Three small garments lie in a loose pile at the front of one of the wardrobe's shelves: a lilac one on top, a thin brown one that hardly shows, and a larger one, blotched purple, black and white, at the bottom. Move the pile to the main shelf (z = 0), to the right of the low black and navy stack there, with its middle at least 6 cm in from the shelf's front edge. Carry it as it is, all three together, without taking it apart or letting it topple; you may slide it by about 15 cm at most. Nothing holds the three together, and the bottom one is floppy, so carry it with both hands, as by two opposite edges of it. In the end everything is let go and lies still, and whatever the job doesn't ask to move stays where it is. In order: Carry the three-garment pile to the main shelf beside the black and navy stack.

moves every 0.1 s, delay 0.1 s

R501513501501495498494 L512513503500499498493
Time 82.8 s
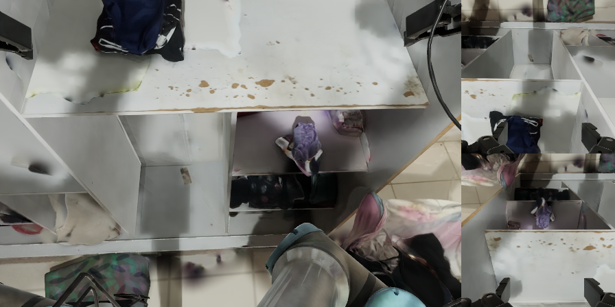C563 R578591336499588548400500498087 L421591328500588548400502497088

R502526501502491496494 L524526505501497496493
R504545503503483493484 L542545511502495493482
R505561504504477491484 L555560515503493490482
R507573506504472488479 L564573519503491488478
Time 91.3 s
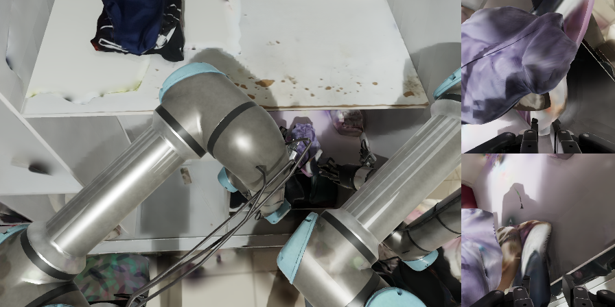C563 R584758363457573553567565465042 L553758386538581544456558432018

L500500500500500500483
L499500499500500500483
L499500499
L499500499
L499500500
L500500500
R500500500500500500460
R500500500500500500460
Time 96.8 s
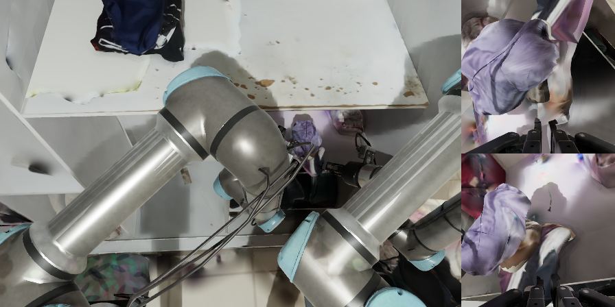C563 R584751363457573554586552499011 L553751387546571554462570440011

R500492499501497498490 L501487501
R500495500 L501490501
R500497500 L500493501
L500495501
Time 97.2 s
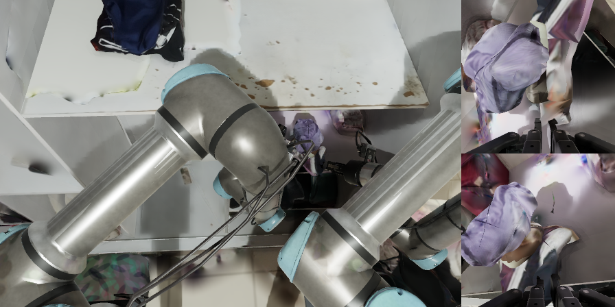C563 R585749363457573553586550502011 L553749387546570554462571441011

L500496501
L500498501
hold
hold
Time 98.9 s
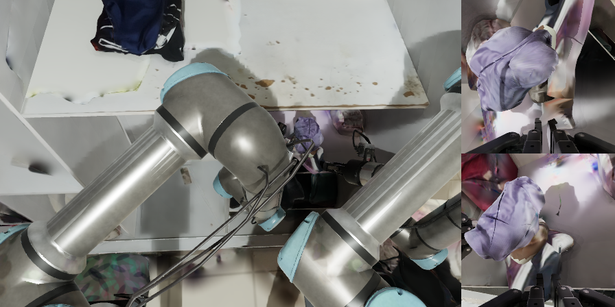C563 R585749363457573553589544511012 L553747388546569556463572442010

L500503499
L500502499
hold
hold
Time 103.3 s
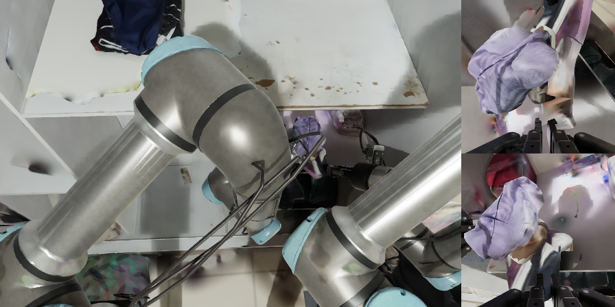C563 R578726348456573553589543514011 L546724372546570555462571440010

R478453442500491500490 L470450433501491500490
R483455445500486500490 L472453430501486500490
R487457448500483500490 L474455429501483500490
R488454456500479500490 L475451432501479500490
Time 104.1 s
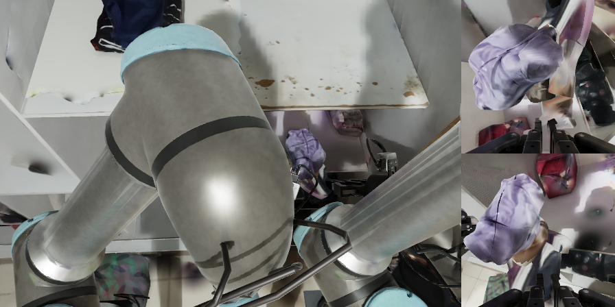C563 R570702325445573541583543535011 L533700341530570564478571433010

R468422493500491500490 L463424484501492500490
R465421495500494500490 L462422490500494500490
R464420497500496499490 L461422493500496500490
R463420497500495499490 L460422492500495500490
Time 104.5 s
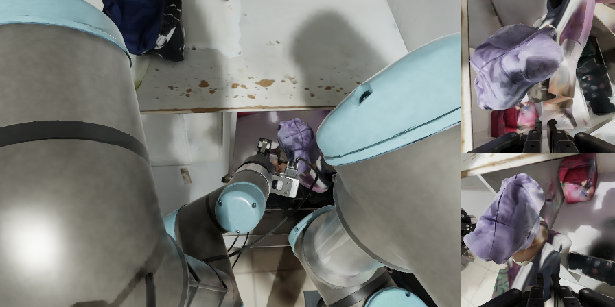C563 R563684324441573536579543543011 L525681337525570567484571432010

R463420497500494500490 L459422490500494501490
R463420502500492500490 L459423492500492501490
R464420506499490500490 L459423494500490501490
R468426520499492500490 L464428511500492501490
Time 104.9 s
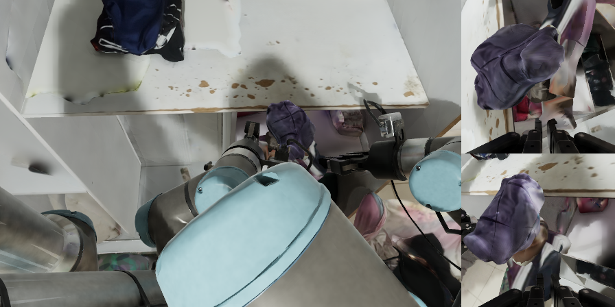C563 R555665324440573533578543546011 L516662335522570568487571431010

R472431533500495500490 L469433528500495500490
R479444547500500500490 L478445548500500500490
R485455557500504500490 L486456564500504500490
R493468564500507500490 L495470575500507500490
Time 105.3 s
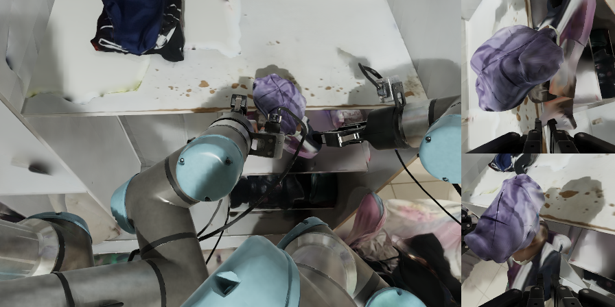C563 R548649330439573530575543550011 L509646340519570569490571430010

R499478568500509500490 L503479582501509500490
R505488569500511500490 L510490585501511500490
R510496570500512500490 L515498586501512500490
R514504569500512500490 L519506586501512500490
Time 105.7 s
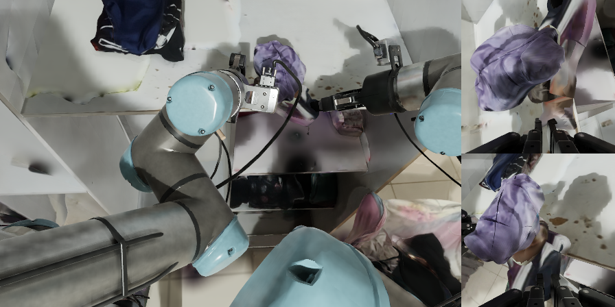C563 R548643346441573534579543544011 L510640359523570567486571431010

R517510568500512500490 L522513585500512500490
R518517564500511500490 L523519580500512500490
R518522559500511500490 L523524574500511500490
R515526550500509500490 L520529563500509500490
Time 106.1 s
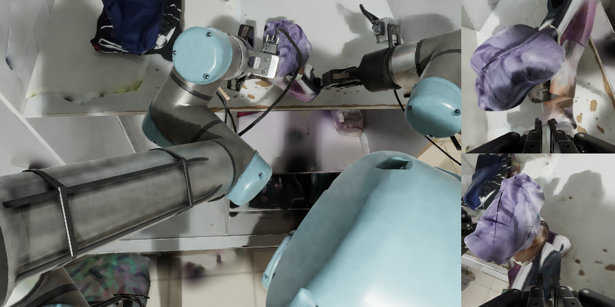C563 R552645362445573540583543536011 L516642378530570565479571433010

R513529542500508500490 L517531553500508500490
R509529531500505500490 L512531539500505500490
R507528523500503500490 L508530527500504500490
R504521514 L504523517
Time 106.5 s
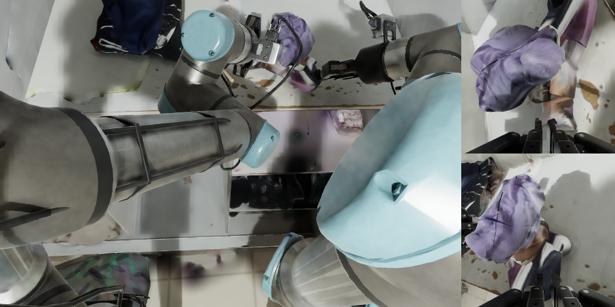C563 R556651372447573543585543530011 L520649391534570562474571434010

R502514509 L502516510
R501508504 L501510505
R500505502 L500506503
R500503501 L500504501
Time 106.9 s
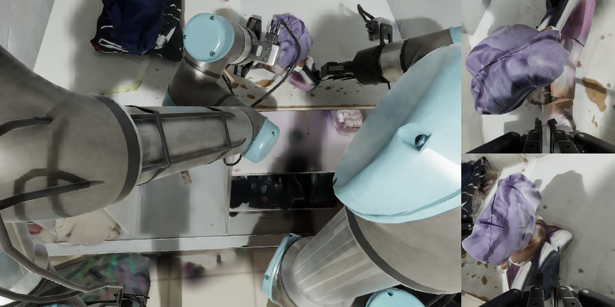C563 R557655375448573544585543530011 L521653394535570562473571435010

R500503500 L499503501
R500502500 L499502501
R500502500 L499502500
L499502500
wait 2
R500501500500500500514 L500502500500500500514
R500501500500500500506 L500502500500500500508
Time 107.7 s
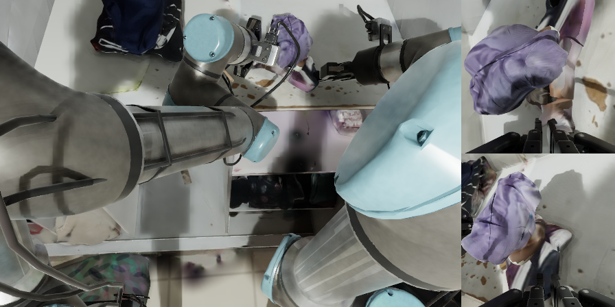C563 R557655375448573544585543530011 L521653395535570562473571435010

R500501500500500500506 L500502500500500500508
R500501500500500500506 L500501500500500500508
R500501500
hold
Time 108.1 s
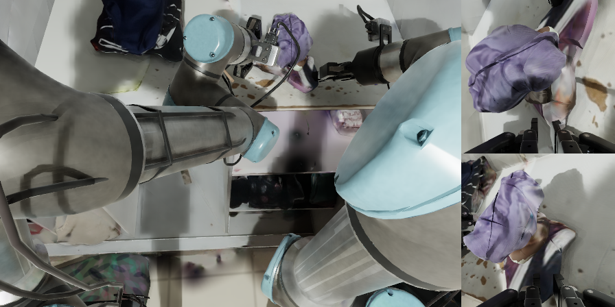C563 R557655375448573544585543530018 L521653395536570562473571435018

hold
hold
hold
hold
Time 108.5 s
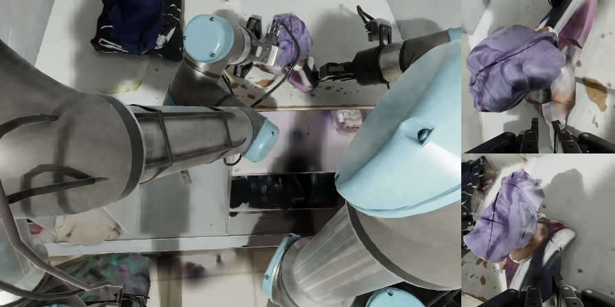C563 R557655375448573544585543530017 L521653395536570562473571435018

hold
hold
hold
R500500500500500500520 L500500500500500500514
R500500500500500500520 L500500500500500500514
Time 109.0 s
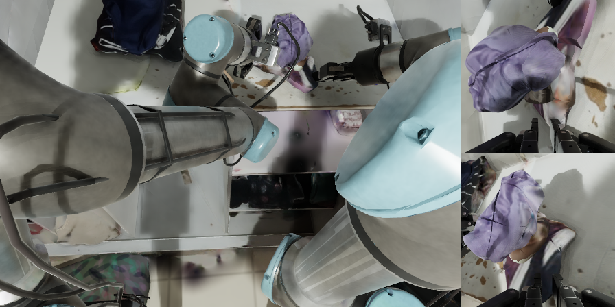C563 R557655375448573544585543530017 L521654395536570562473571435018

R500500500500500500520 L500500500500500500514
R500500500500500500520 L500500500500500500514
R500500500500500500509
hold
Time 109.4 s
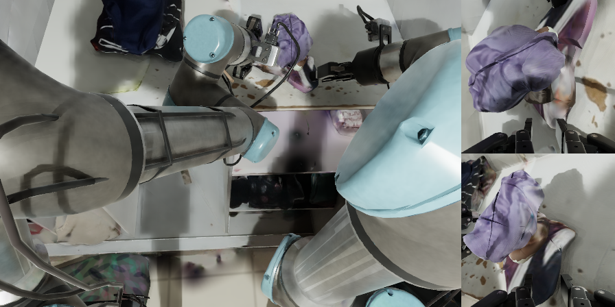C563 R557656375448573544585543530037 L521654395536570562473571435032

hold
hold
hold
hold
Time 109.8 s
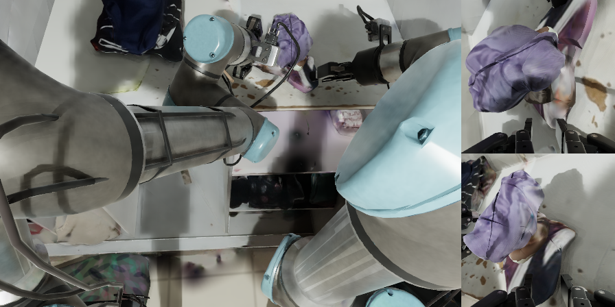C563 R557656375448573544585543530037 L521654395536570562473571435032

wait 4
R505495495 L496495493
R511489490 L493490487
R521480483500500500505 L487481476500500500506
R529472477500500500505 L482473467500500500506
R533468474500500500508 L480470462500500500508
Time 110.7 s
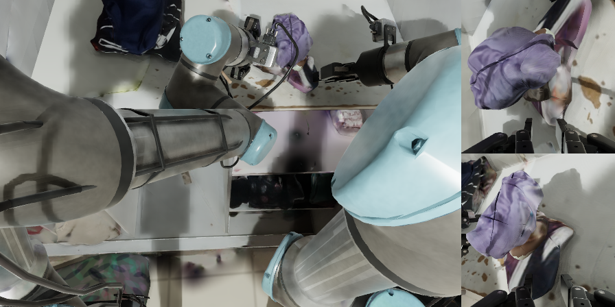C563 R559654373448573544585543530037 L519652392535570562473571435032

R534465473501500500508 L479468460500500500508
R526473479 L484476469
R518481486 L489483478
R510488492 L494490487
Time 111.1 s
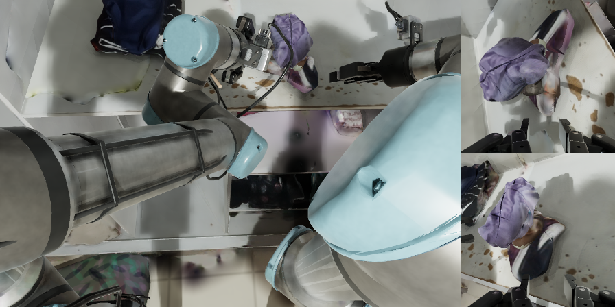C563 R566647367447573544585543530045 L515645384535570562473571435039

R506493497 L497495493
R503495499 L499497496
R502497500 L500498498
R501498501
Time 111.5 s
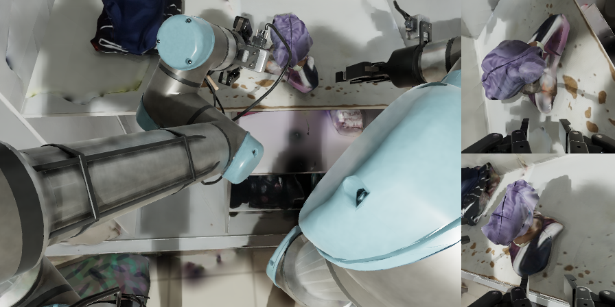C563 R568645365447573544585543530046 L513643381535570562473571435040

hold
hold
hold
hold
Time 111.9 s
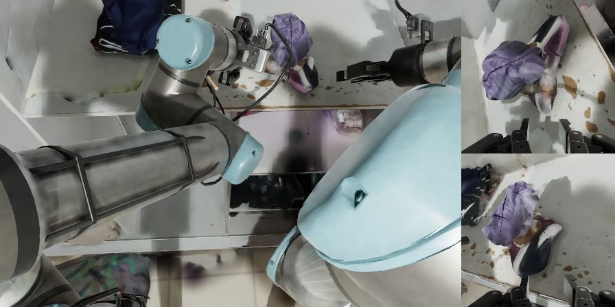C563 R568644365448573544585543530046 L513643381535570562473571435040

hold
hold
hold
hold
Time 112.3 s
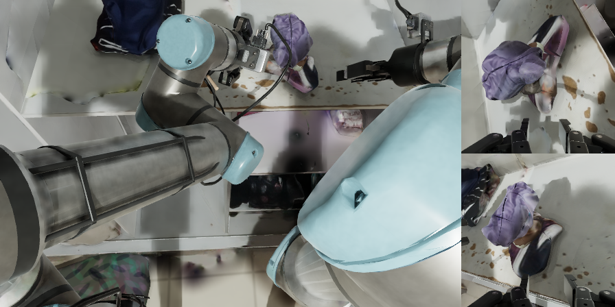C563 R568644366448573545585543530046 L513643381535570562473571435040

hold
hold
hold
hold
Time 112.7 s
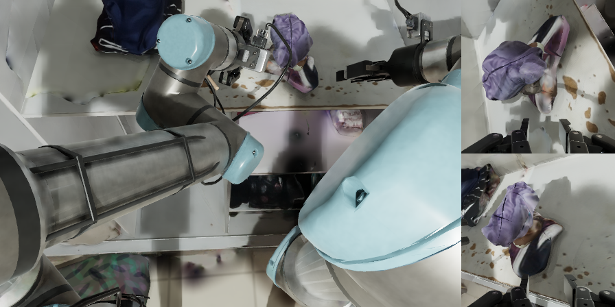C563 R568644366448573544585543530046 L514643381535570562473571435040

hold
hold
hold
hold
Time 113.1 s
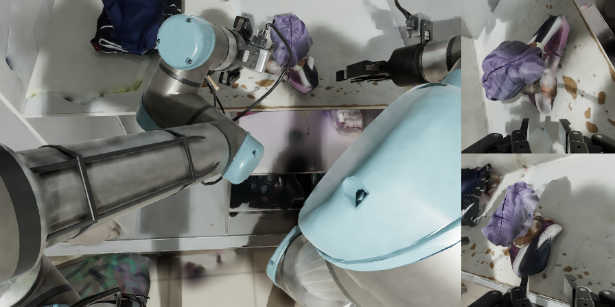C563 R568644366448573544585543530046 L514643381535570562473571435040

done
